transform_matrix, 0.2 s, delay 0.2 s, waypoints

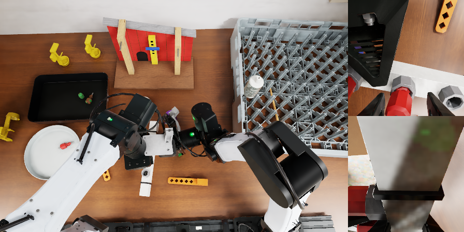R 239 84 90, -21 96 -17, -1 -18 -98, 24. L 211 104 125, -2 -16 -99, -99 -12 4, 40. Camera 70 27 792, 36 -1 -93, -4 -100 0
right matrix: 0.977 -0.009 -0.212 0.239 0.207 -0.179 0.962 0.084 -0.046 -0.984 -0.173 0.090; gripper: 0.024
left matrix: 0.127 -0.992 -0.020 0.211 -0.980 -0.123 -0.156 0.104 0.152 0.039 -0.988 0.125; gripper: 0.040

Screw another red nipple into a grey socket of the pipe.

right matrix: 0.976 -0.005 -0.218 0.238 0.213 -0.178 0.961 0.083 -0.043 -0.984 -0.173 0.090; gripper: 0.012
left matrix: 0.896 -0.444 -0.018 0.215 -0.440 -0.882 -0.169 0.101 0.059 0.159 -0.985 0.130
